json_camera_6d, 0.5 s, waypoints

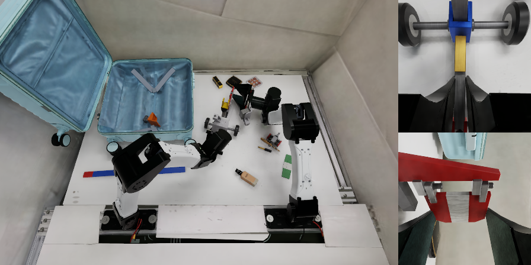R 174 -199 1019, -95 -27 17, 0 -51 -86, 69. L 80 37 931, 27 -41 87, 95 28 -16, 14. Camera 850, -1 -51 -86
{"right": {"position": [0.174, -0.199, 1.019], "rotation": [-0.317, 0.816, -0.484, -0.005, -0.512, -0.859], "gripper": 0.069}, "left": {"position": [0.080, 0.037, 0.931], "rotation": [0.178, -0.867, -0.465, 0.945, 0.282, -0.164], "gripper": 0.014}}

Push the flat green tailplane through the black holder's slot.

{"right": {"position": [0.185, -0.197, 1.018], "rotation": [-0.317, 0.816, -0.484, -0.005, -0.512, -0.859], "gripper": 0.082}, "left": {"position": [0.080, 0.036, 0.932], "rotation": [0.180, -0.864, -0.471, 0.944, 0.286, -0.163], "gripper": 0.000}}
